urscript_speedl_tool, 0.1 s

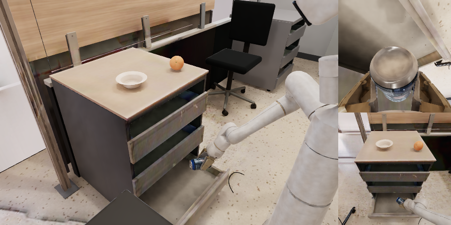R 190 1001 962, -57 81 -11, 12 -4 -99, 67. Camera 1313, 0 56 83, 100 0 0

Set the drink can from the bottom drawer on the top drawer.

speedl(in_tool([-0.110, 0.021, -0.246, 0.01, -0.04, 0.20]), a=5)
rq_move(216)
